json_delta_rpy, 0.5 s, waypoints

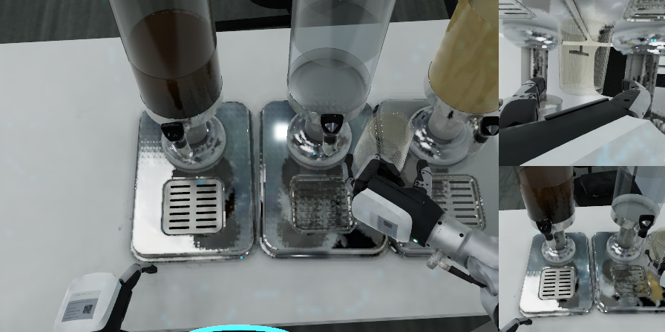R 388 -205 109, 94 -18 -29, 17 98 -7, 96, tips 12 79 173, 12 196 176, -1 112 104, -22 117 102, -41 127 102. L 179 155 49, 17 -64 -75, 99 14 10, 96, tips 13 81 167, 16 200 176, 17 112 102, 38 117 96, 57 126 94. Camera -1 -13 852, 46 3 -89, 1 -100 -3

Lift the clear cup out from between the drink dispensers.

{"right": {"position": {"x": 45.4, "y": -7.3, "z": -8.8}, "rotation": {"roll": 0.1, "pitch": -0.6, "yaw": -0.1}}}
